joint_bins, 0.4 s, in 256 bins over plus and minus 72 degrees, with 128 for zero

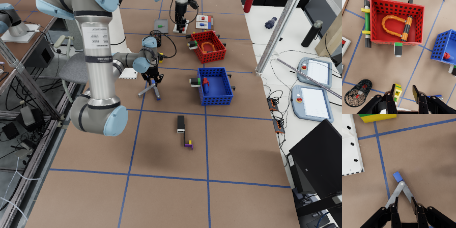R joints 17 -80 118 -85 101 -2, 259 -237 71, 0 0 -100, 98 -18 0, 39. L joints -37 -124 -113 -83 -120 -89, 404 126 227, -2 -19 -98, 36 -92 17, 50. Camera 416 -1124 1014, -3 58 -82, 100 6 1

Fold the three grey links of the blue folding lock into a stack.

128 128 128 128 128 128 115 128 128 128 128 128 128 145
